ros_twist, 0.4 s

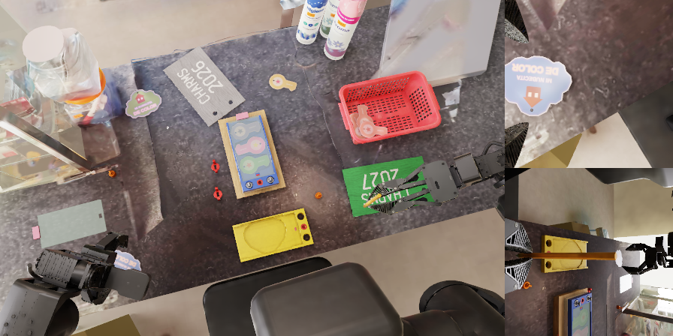R 234 -229 124, -1 88 -48, 100 1 -1, 6. L 247 357 15, 1 -1 -100, -86 52 -1, 91. Camera 166 54 931, 25 -6 -97, -25 -97 0

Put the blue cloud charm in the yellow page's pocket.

right_twist: {linear: {x: 0.000, y: 0.000, z: 0.000}, angular: {x: 0.00, y: 0.00, z: 0.00}}
right_gripper: {position: 0.000}
left_twist: {linear: {x: -0.002, y: 0.001, z: -0.037}, angular: {x: 0.01, y: 0.00, z: 0.00}}
left_gripper: {position: 0.090}
